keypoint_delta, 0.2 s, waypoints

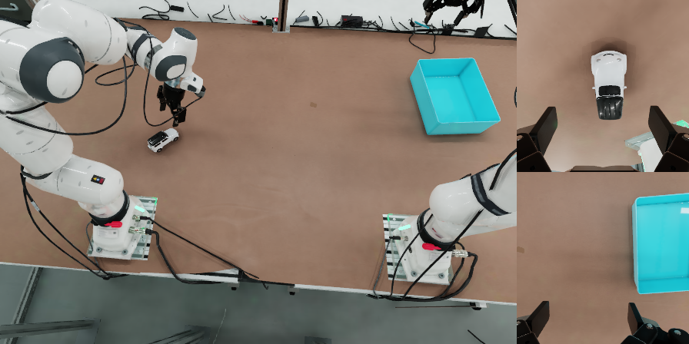R 557 664 798, -1 100 -5, 100 1 -8, 88. L -340 978 664, -35 90 -26, 62 1 -78, 88. Camera 1085, 0 91 41, 100 0 0

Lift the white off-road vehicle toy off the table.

L497522489511499499502502492
